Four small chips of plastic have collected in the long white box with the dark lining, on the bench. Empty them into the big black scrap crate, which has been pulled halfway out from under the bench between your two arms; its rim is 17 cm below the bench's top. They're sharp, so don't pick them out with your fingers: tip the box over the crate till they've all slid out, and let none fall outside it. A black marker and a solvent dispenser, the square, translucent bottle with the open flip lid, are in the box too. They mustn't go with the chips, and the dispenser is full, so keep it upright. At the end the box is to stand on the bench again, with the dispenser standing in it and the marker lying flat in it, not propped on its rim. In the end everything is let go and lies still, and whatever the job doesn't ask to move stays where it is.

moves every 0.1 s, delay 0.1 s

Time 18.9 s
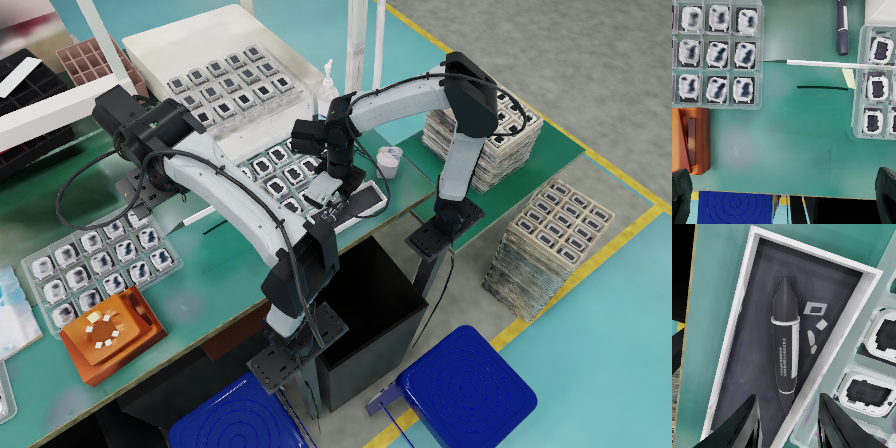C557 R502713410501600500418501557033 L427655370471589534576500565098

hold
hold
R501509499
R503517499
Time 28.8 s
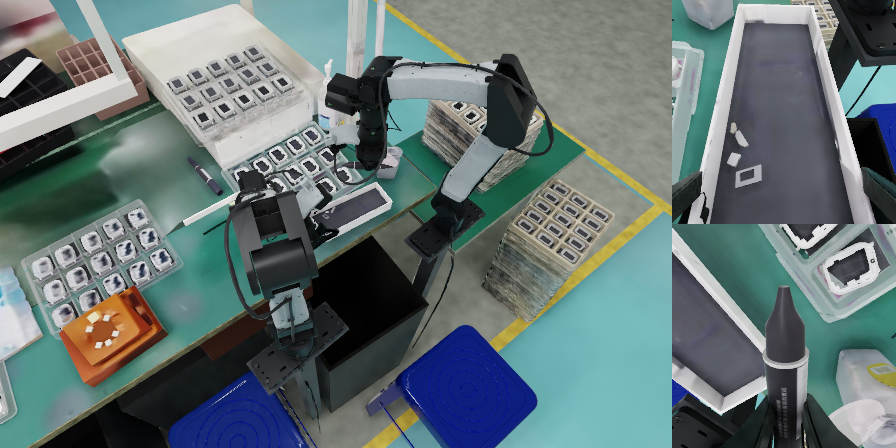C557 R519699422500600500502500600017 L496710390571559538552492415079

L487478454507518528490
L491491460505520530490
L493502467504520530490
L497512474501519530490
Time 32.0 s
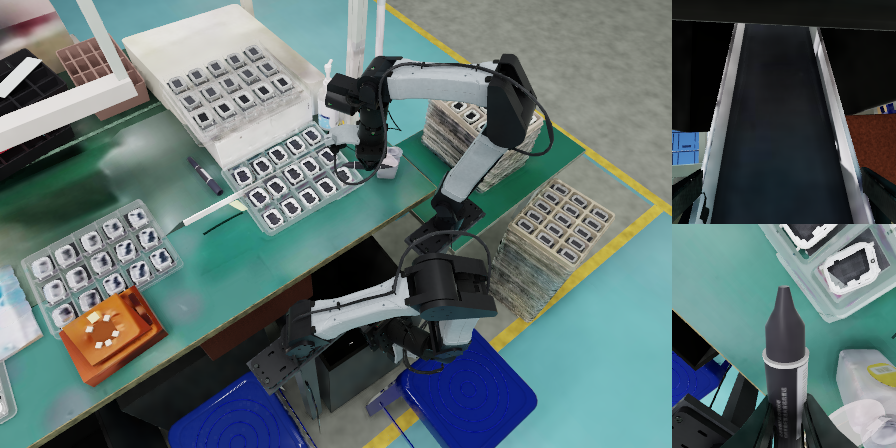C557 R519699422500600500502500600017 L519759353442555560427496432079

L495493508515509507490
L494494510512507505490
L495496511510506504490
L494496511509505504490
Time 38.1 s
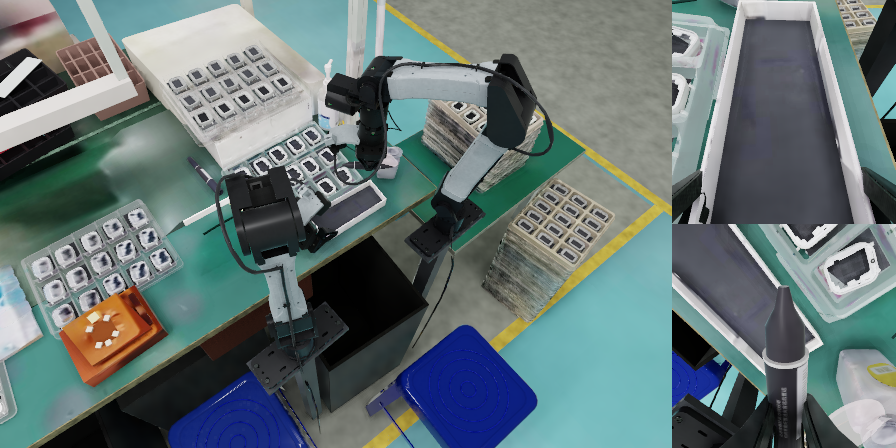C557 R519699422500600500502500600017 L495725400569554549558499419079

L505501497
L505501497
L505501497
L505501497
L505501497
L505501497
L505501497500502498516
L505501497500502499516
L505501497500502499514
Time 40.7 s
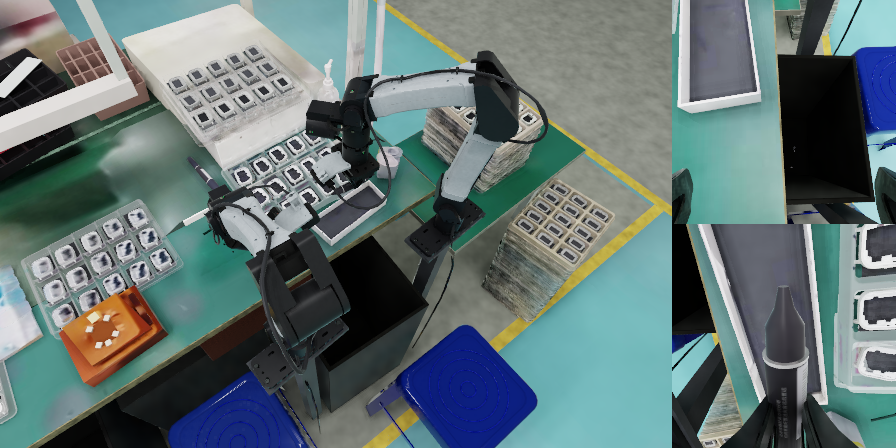C557 R510704412502600500444501583017 L483705371555577532556494417097

R481509487500468501490 L491493501503501506500
R481512486500469500490 L493492502503500505500
R486526489500475499490 L493492502503500504500
R489537493500482500490 L493492502502499503500
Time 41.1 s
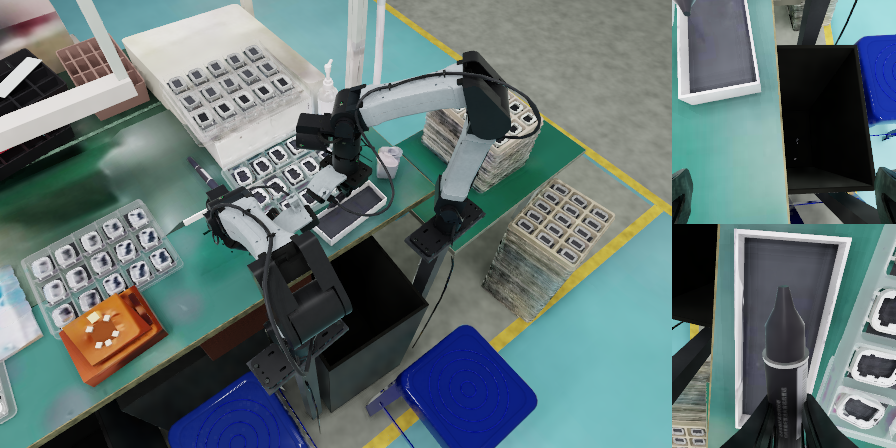C557 R504707408500600500422500563017 L482705370553579531555497416097

R499542497500489498490 L495494502502500503500
R510544497500494494490 L497496502
R511538497500496494490 L499498501
R510533497500497495490
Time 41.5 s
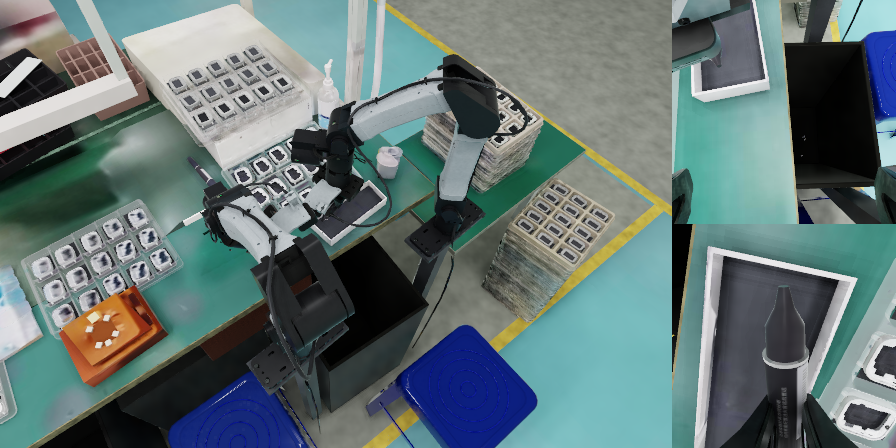C557 R500717407497600501416497555017 L481703371551580533555500416097

R510528498500497495490
R510525498500498495490
R509519498500498495490
R509515498500498495490
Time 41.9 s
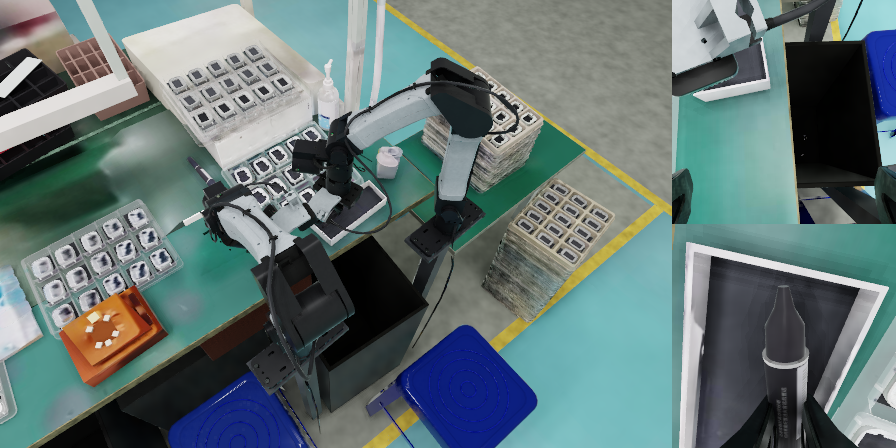C557 R500723407497600501416497554017 L481703371551580533555500416097

R509511498500498496490
R508510498500498496490
R508510498500498496490
R508510498500498496490
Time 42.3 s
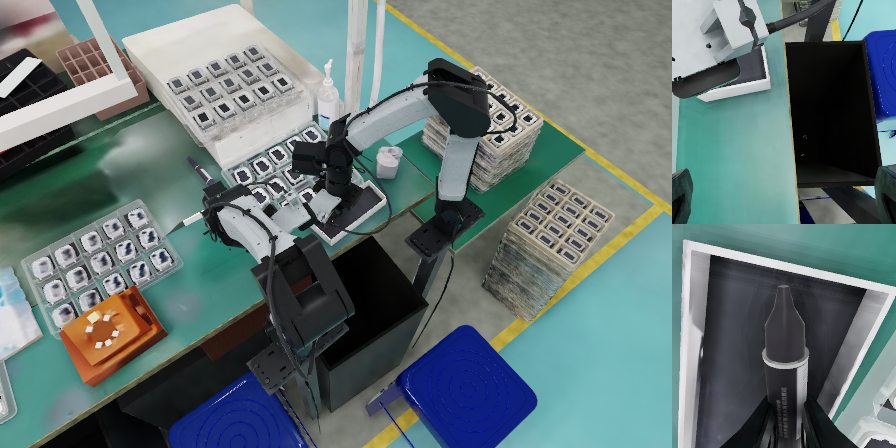C557 R501724407498600501416498554017 L481703371551580533555500416097

R507509499500498497490
R505505500
R502502500
R502502500
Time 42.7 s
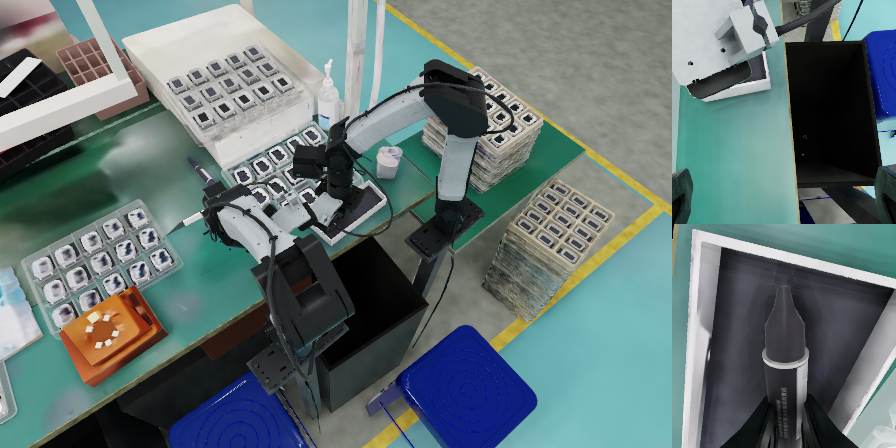C557 R502726406501600500415500553017 L481703371551580533555500416097

R502502500
R502502500
R502502500
R502502500
R502502500
R502502500
R502502500
R502502500
R502502500500500499514
R502502500500500499514
R502501500500500499512
R498498501
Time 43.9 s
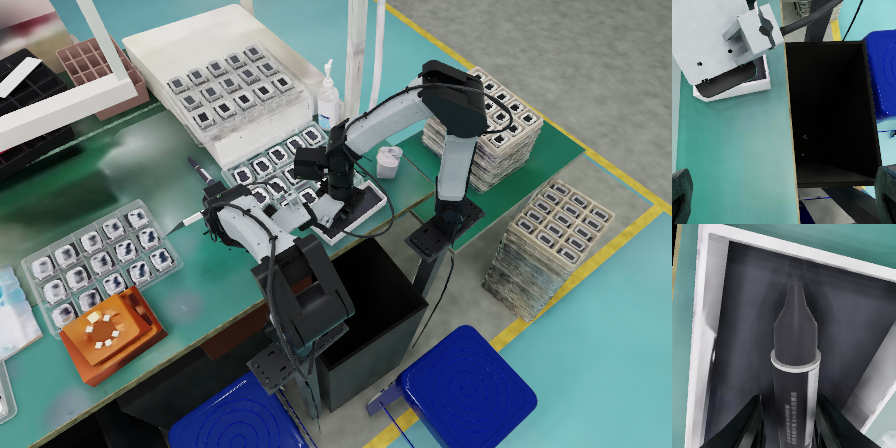C557 R503727406502600500415502552029 L481703371550580533555500416097

R498498501
R498497501
R497486501
R497474501
R496458504500502504500
R491444507500504509500
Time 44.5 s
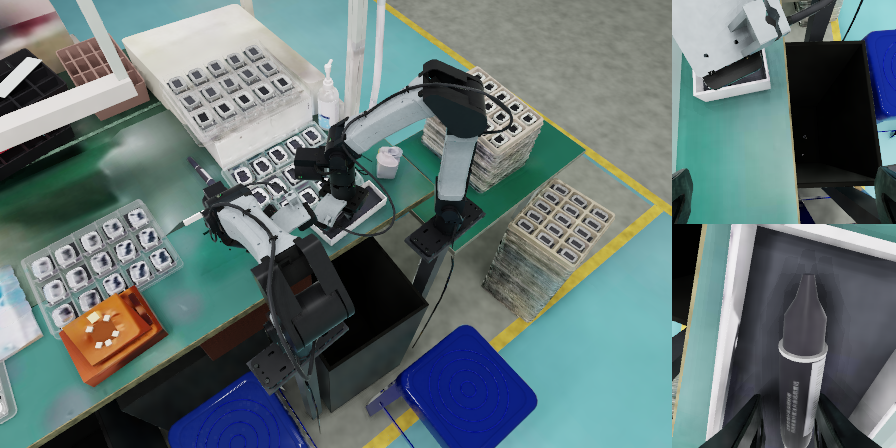C557 R506725406508600500415507552030 L481703371550580533555500416097

R499441518497511516500
R510445528494518520500
R521453531492521520540
R529462527490520519540
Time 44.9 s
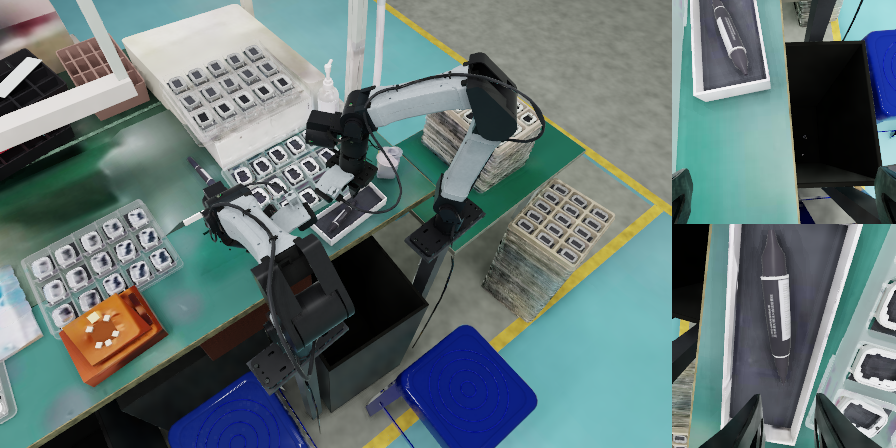C557 R509708413494600498423496563041 L481703371550580533555500416097

R533472523488519517528
R533475521488518518511
R531477519489517519505
R530478518490517520500
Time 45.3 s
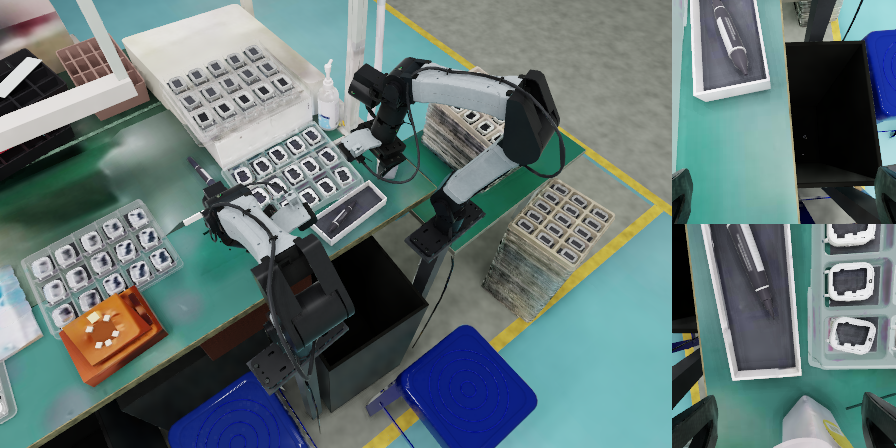C557 R521699425476597494444492583079 L481703371550580533555500416097

R529483516490516521500
R528487516491516522500
R527492515492515522500
R526494517494515523500
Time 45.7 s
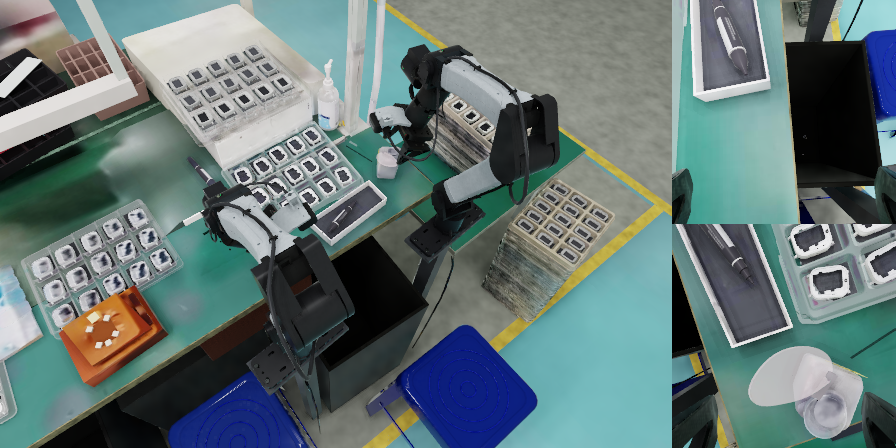C557 R535695433459591493470494595080 L481703371550580533555500416097

R524499518495515522500
R523502519496515522500
R518506517498514520500
R514508516499513518500
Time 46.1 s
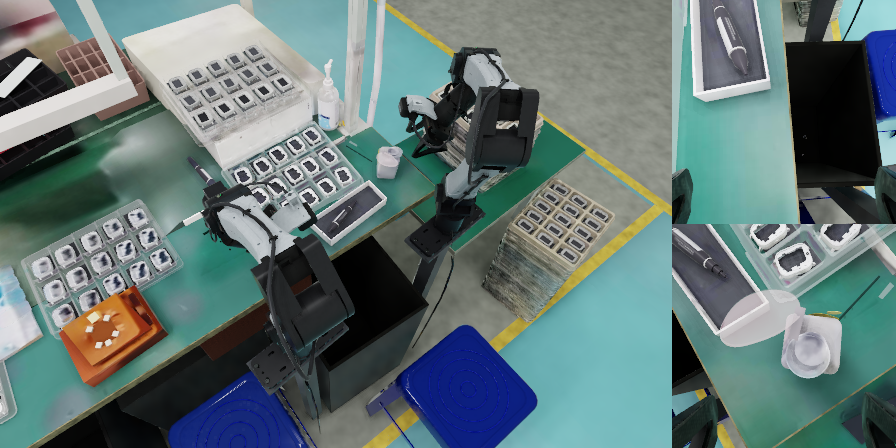C557 R546697439442581496493500600080 L481703371550580533555500416097

R505513513501510515500
R500517511501508512500
R492517505501504508500
R489515502501502506500
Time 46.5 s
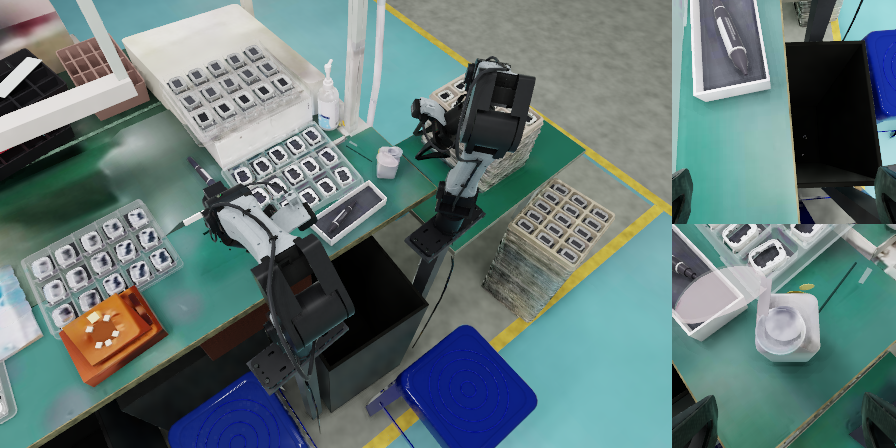C557 R550704443433575501503501600080 L481703371550580533555500416097

R490506500500502505500
R492500499498503505500
R495497501499503504500
R496496501499503504500
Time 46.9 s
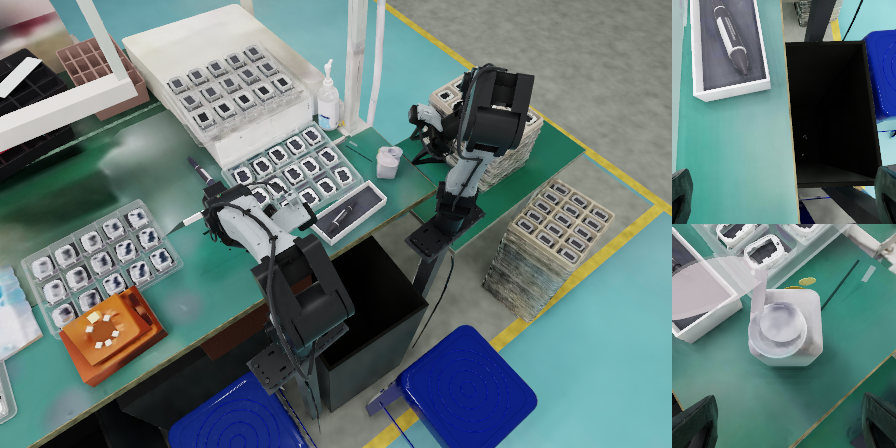C557 R548708443432573502503500600080 L481703371550580533555500416097

R496496501499502503500
R496496501499502503500
R496497500500502503500
R498498500
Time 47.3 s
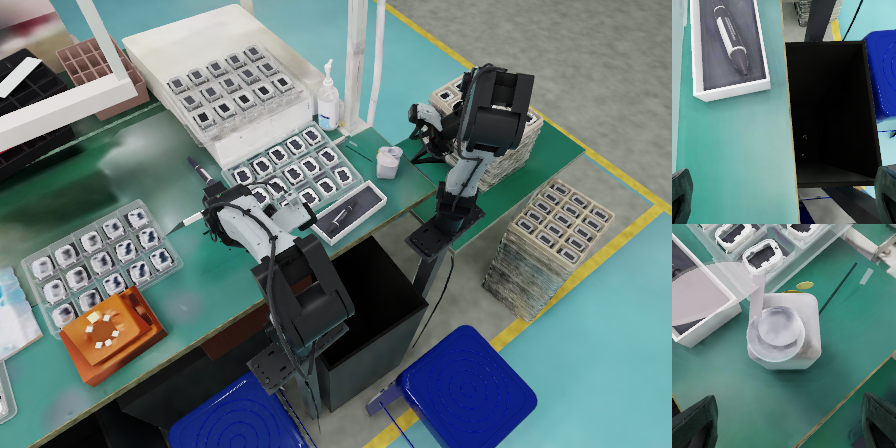C557 R548707444431572502504501600080 L481703371550580533555500416097

hold
R500498501
hold
hold
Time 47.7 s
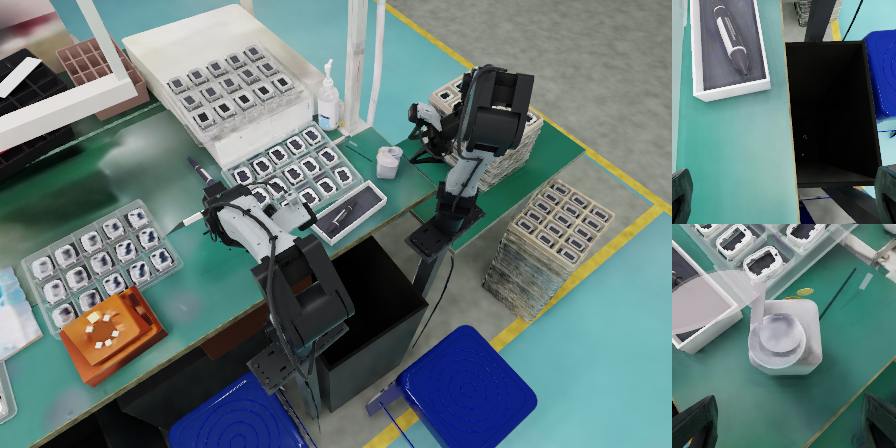C557 R547707443430571502505502600080 L481703371550580533555500416097

hold
hold
hold
hold
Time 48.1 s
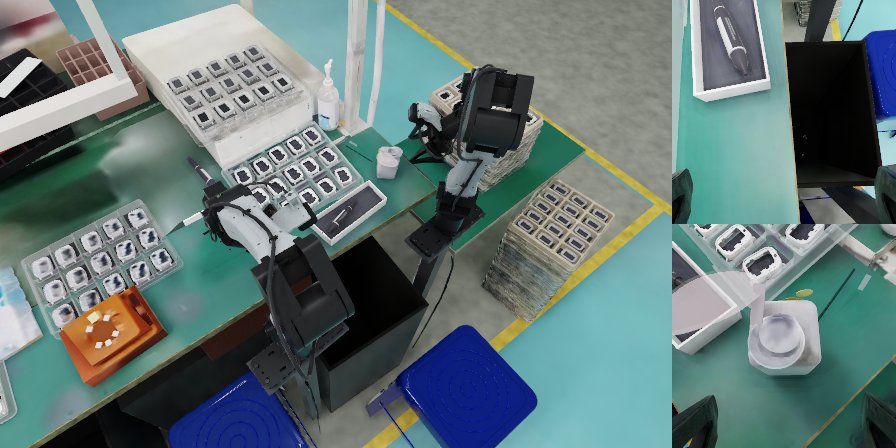C557 R547707443430571503505501600080 L481703371551580533555500416097

R494508500
R488516500500499500500
R480522497
R477524496496500501500
R478522495494501501500
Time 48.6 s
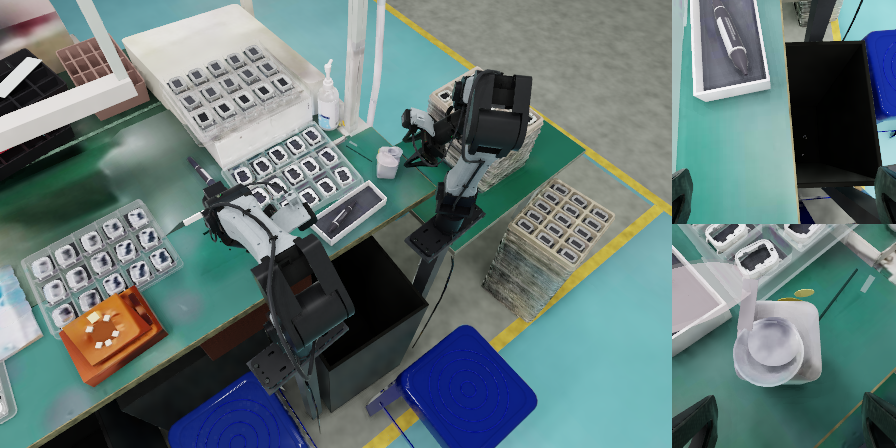C557 R543712445430572505502496600080 L481703371551580533555500416097

R480519495493502501500
R483517495493503501500
R485516495493503501500
R488514495493503501500
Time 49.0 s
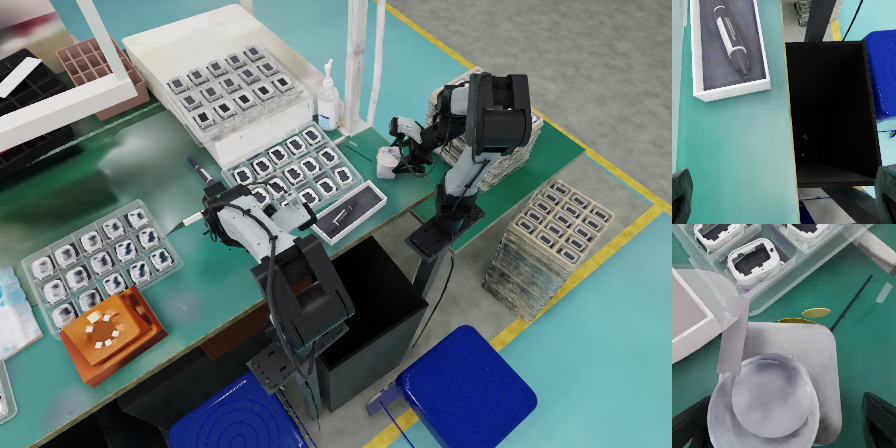C557 R537718445430571505502495600080 L481703371551580533555500416097

R490512495493502500500
R494508495494502500500
R497506496495501500500
R499504497496501500500
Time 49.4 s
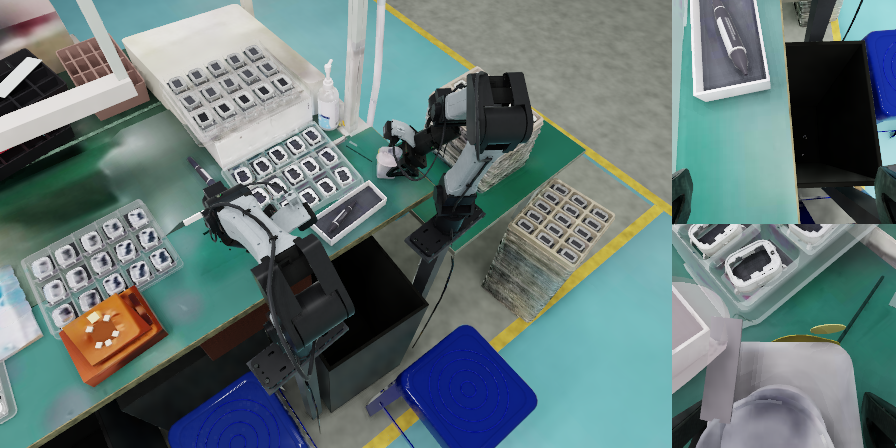C557 R534721444430571503503499600080 L481703371551580533555500416097

R499504498
R499503498498500500460
R499503498498500500460
R499502498498500500460
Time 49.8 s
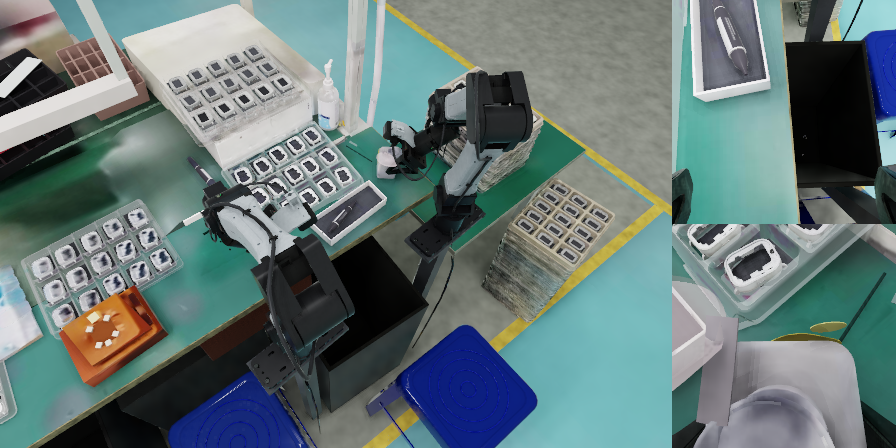C557 R534721444430571503504500600049 L481703371551580533555500416097

R500502498499500500460
R500502498499500500461
R500502498499499500461
R500502498499500500461
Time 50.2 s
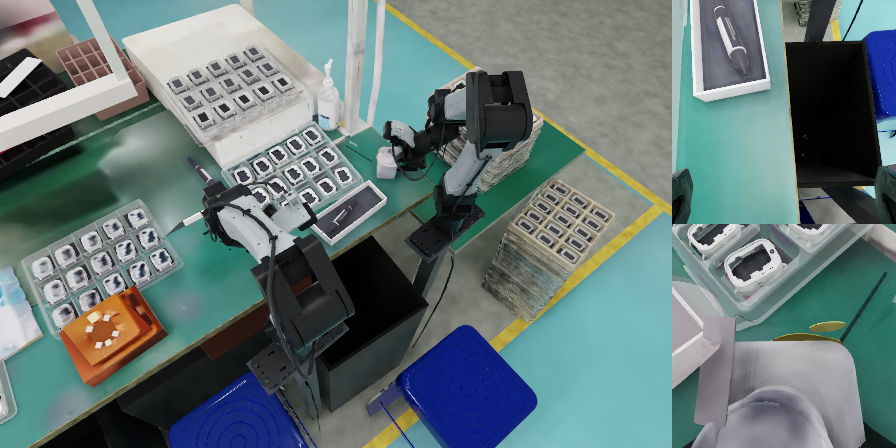C557 R534721444430571503504500600040 L481703371551580533555500416097

R500491498
R501480498
R498462496501496499490
R494445503507492500490
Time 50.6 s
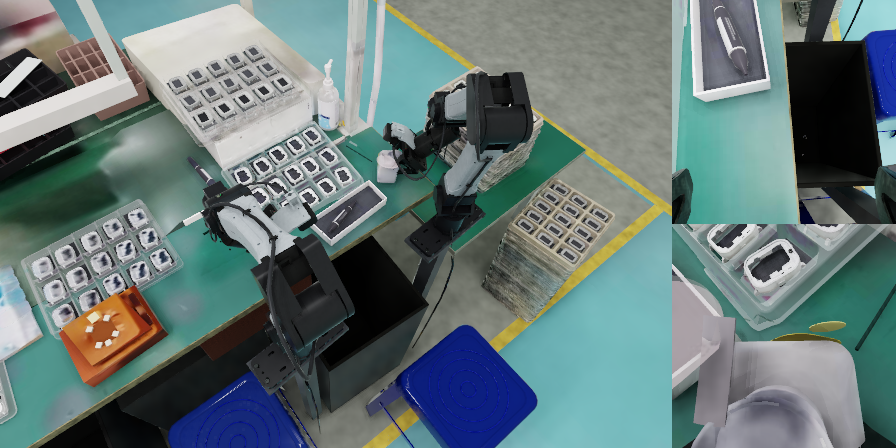C557 R534720439430571496504509600040 L481703371551580533555500416097

R488452502512484501490
R484469494512478502490
R483484484510474503490
R483488482509473503490
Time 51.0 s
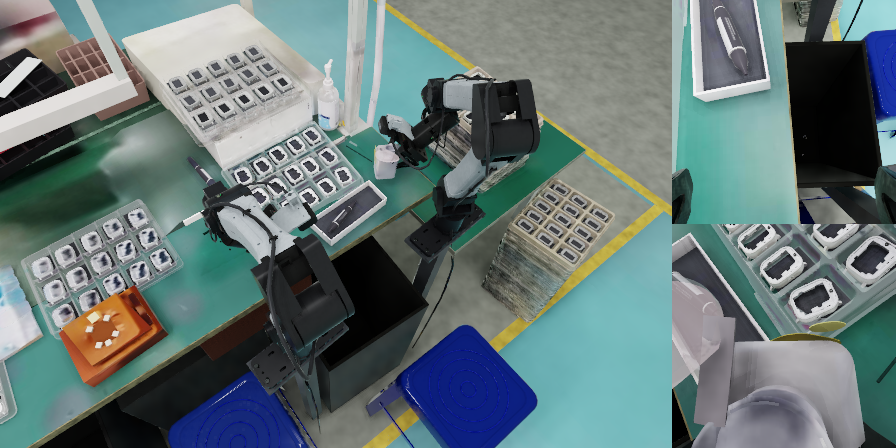C557 R530710433432572484487509599040 L481703371551580533555500416097

R482488483509474504490
R482488484509474504490
R484488487508478504490
R485489491508480504490
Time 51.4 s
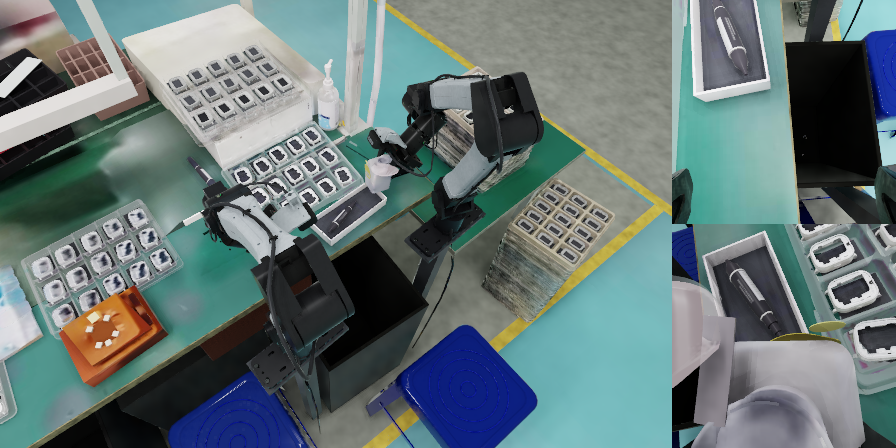C557 R525710423439571466460509591040 L481703371551580533555500416097

R487492494507484504490
R488495496507486504490
R491500501506491504490
R492505505506494504490
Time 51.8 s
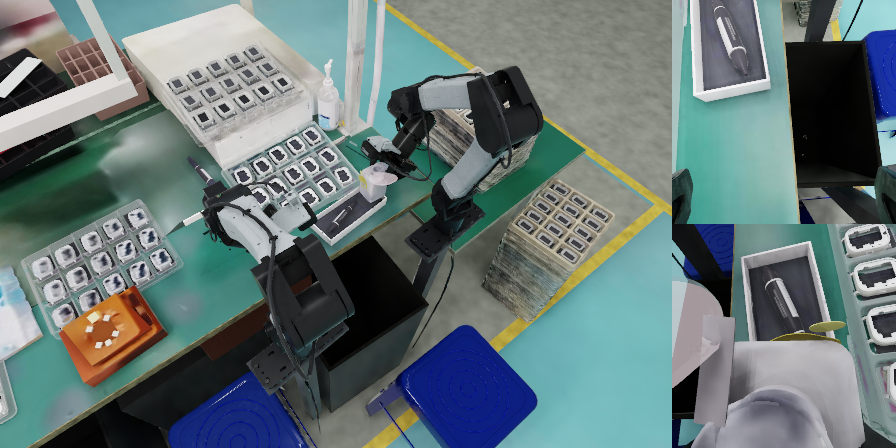C557 R522711418445571457444507583040 L481703371551580533555500416097

R495503506505497503490
R498500502503498502490
R499498502503498502490
R499497503503498502490
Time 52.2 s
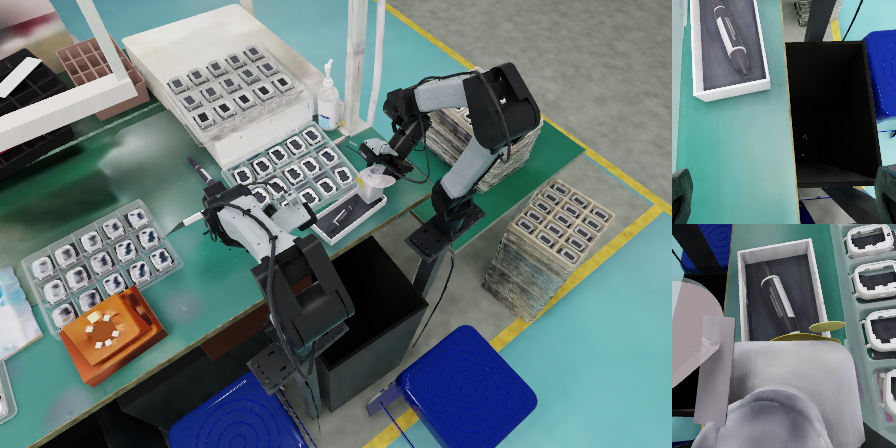C557 R521712419445571457442505581040 L481703371551580533555500416097

R498497503503499502490
R498497503503499502490
R498497503503499502490
R499497503503499502490
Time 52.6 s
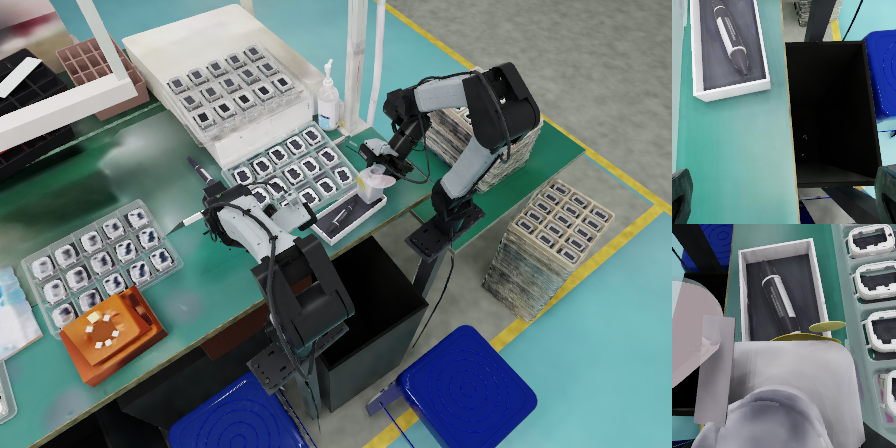C557 R521712419445571456441504581040 L481703371551580533555500416097

R499497503
R499497503
R499497503
R499498502
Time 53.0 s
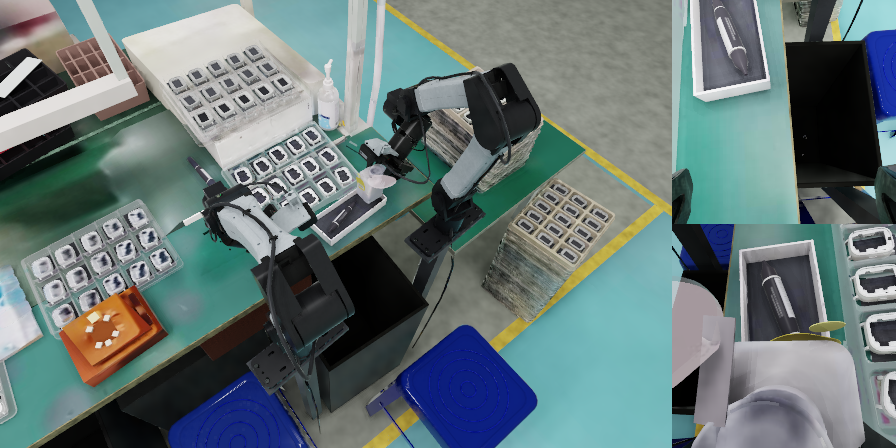C557 R521712419445571457440502580040 L481703371551580533555500416097

R499499502
R499499502
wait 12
R500506501
R501512502
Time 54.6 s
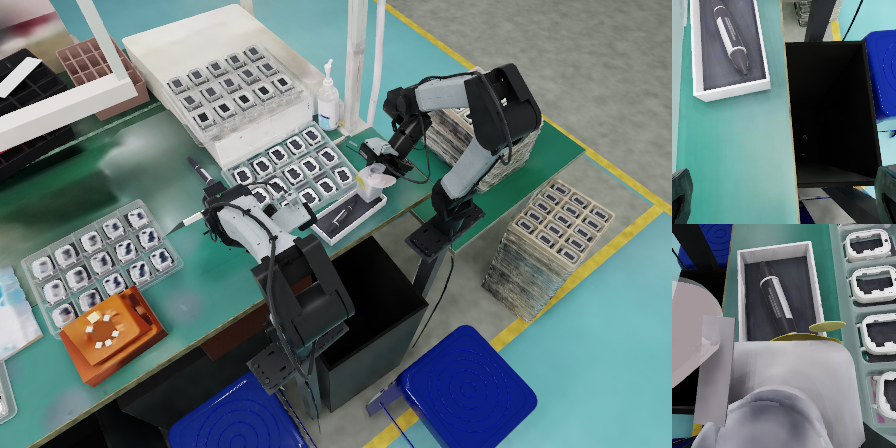C557 R520712419444572458440500580039 L481703371551580533555500416098

R502517499
R504520495496500498490
R506521491495500498490
R507521488495500497490
